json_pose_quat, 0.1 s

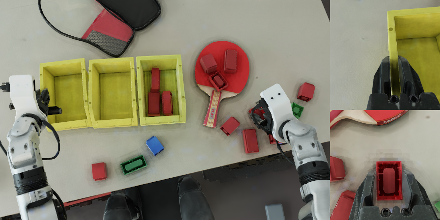R 295 -340 19, 61 18 -77, 27 -96 -1, 31. L 468 200 72, 80 -11 -60, -14 -99 0, 11. Camera 145 -45 838, 26 -6 -96, -23 -97 0
{"right": {"position": [0.295, -0.340, 0.019], "rotation": [0.050, -0.933, -0.128, -0.333], "gripper": 0.031}, "left": {"position": [0.468, 0.200, 0.072], "rotation": [0.033, 0.891, -0.060, 0.448], "gripper": 0.011}}

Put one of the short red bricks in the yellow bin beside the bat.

{"right": {"position": [0.299, -0.333, 0.035], "rotation": [0.055, -0.925, -0.120, -0.357], "gripper": 0.000}, "left": {"position": [0.468, 0.199, 0.072], "rotation": [0.033, 0.891, -0.061, 0.448], "gripper": 0.000}}
